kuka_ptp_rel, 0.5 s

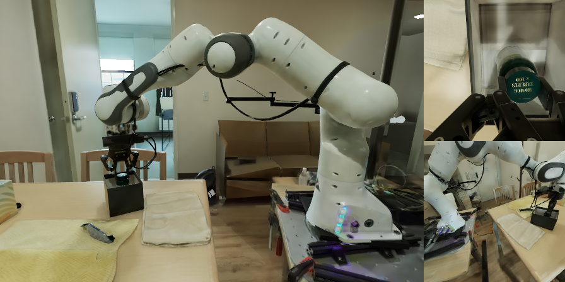R joints -2 54 -14 -73 14 124 34, 727 -150 111, -2 0 -100, 78 62 -2, 40. Camera 256 616 443, 15 -96 -22, -99 -15 1

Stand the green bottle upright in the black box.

PTP_REL {A1 -0.07, A2 -0.04, A3 0.11, A4 -0.12, A5 -0.13, A6 0.24, A7 0.01}
GRIP(0.5)
